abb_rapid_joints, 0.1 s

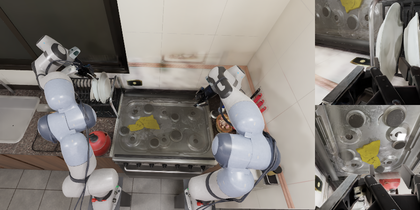R joints 5 0 -15 -117 32 103 -111, 510 -258 322, -10 54 -84, -99 -3 10, 48. L joints 11 26 17 -73 -36 87 29, 645 439 386, 5 -50 -86, 2 87 -50, 38. Camera -95 -1 1251, 53 -1 -85, 3 -100 3
T_ROB_R: MoveAbsJ [5.0,0.1,-14.5,-117.1,32.2,102.7,-110.9], vmax, fine, tool0;
T_ROB_R: g_MoveTo 48.3;
T_ROB_L: MoveAbsJ [11.0,25.8,17.0,-73.1,-35.9,87.0,29.4], vmax, fine, tool0;
T_ROB_L: g_MoveTo 37.9;

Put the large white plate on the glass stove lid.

T_ROB_R: MoveAbsJ [5.0,0.2,-14.5,-117.0,32.2,102.6,-110.9], vmax, fine, tool0;
T_ROB_L: MoveAbsJ [12.4,28.7,16.2,-68.5,-38.1,84.5,27.1], vmax, fine, tool0;
T_ROB_L: g_MoveTo 37.5;
